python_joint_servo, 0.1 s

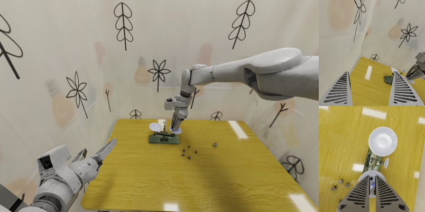R joints 23 -16 -120 -53 39 -15 62, 476 -64 99, 1 19 -98, 98 19 5, 15. L joints 140 -17 -9 -168 -18 31 -10, 222 257 241, 94 0 -34, 12 -94 33, 119. Base. Camera -117 25 643, 84 0 -54, 0 -100 0
right.servo_j([0.399, -0.275, -2.088, -0.930, 0.674, -0.270, 1.078])
right.gripper.move(0.015)
left.servo_j([2.446, -0.305, -0.155, -2.925, -0.312, 0.538, -0.182])
left.gripper.move(0.119)
base.move(0.000, 0.000, 0.000)

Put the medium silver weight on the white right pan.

right.servo_j([0.400, -0.277, -2.088, -0.935, 0.675, -0.270, 1.076])
right.gripper.move(0.022)
